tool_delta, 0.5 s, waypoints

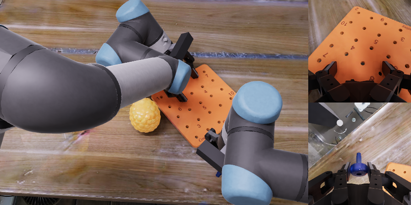R 165 782 344, -1 100 6, -74 -5 67, 32. L 102 858 615, 56 79 -25, -41 0 -91, 85. Camera 881, 0 84 55, 100 0 0

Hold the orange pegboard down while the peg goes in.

R393560530474465448469 L500500500
